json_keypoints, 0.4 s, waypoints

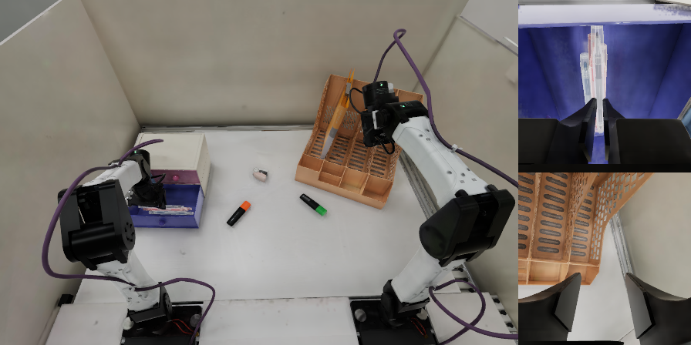R 416 -344 263, 58 -53 -61, -26 -84 48, 54. L 343 373 40, 15 19 -97, 99 -4 14, 10. Camera -124 53 795, 62 -2 -78, -3 -100 0
{"right": {"points": [345.9, -279.9, 336.1, 425.5, -313.0, 244.7, 406.0, -375.1, 280.5]}, "left": {"points": [325.4, 350.7, 156.8, 357.9, 372.4, 42.3, 328.5, 373.5, 38.0]}}

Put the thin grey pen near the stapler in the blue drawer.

{"right": {"points": [346.2, -279.8, 336.0, 425.8, -312.8, 244.6, 406.3, -375.2, 280.5]}, "left": {"points": [322.6, 352.8, 157.1, 351.6, 372.7, 42.0, 331.9, 373.6, 38.9]}}
